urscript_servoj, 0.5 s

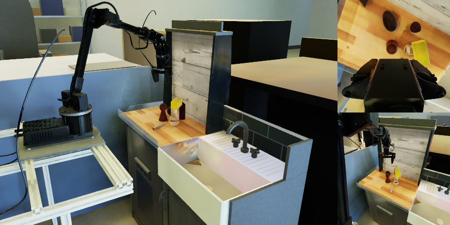R joints 22 20 -4 0 66 -7, 362 146 175, 10 4 -99, 49 -87 2, 52. Camera -112 -847 421, 43 84 -33, 89 -45 -1
servoj([0.3865, 0.3484, -0.0734, 0.0055, 1.1548, -0.1275])
rq_move(20)

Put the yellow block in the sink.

servoj([0.2563, 0.4597, -0.1524, 0.0179, 1.1896, -0.4206])
rq_move(21)
